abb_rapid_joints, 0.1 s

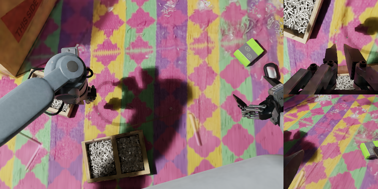R joints -122 50 43 115 32 -1 -7, 302 -333 231, 80 21 -57, 26 -97 1, 101. L joints 13 -56 56 -84 -126 40 -60, 411 122 104, 1 0 -100, -17 -99 0, 13. Camera 107 27 1183, 25 -7 -96, -27 -96 0
T_ROB_R: MoveAbsJ [-121.8,50.0,43.4,115.0,32.2,-1.2,-6.6], vmax, fine, tool0;
T_ROB_R: g_MoveTo 101.4;
T_ROB_L: MoveAbsJ [13.0,-56.0,56.4,-83.5,-126.2,39.7,-59.6], vmax, fine, tool0;
T_ROB_L: g_MoveTo 12.7;

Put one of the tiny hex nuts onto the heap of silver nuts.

T_ROB_L: MoveAbsJ [11.5,-58.5,62.3,-77.7,-124.3,37.9,-53.1], vmax, fine, tool0;
T_ROB_L: g_MoveTo 12.6;
